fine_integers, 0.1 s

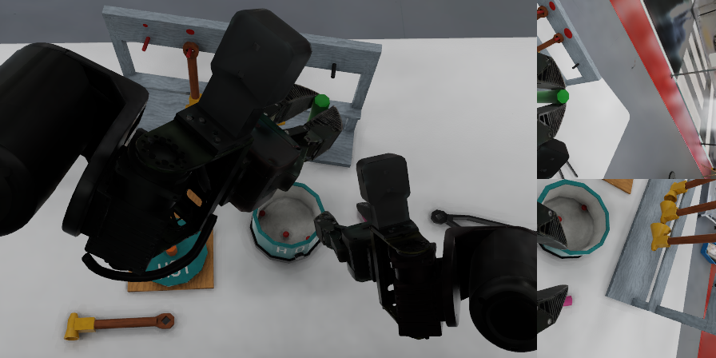R 435 -136 106, 62 13 -77, 23 -97 1, 44. L 440 -69 382, 62 -56 -55, -69 -73 -4, 15. Camera 147 2 865, 41 -4 -91, -2 -100 3
43483,-13621,10575,-28777,-3356,-10382,4361,43988,-6931,38223,23312,-9570,12777,1467

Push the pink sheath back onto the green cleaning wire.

43117,-16341,8957,-29104,-3496,-9216,4341,43979,-6932,38219,23302,-9566,12775,0
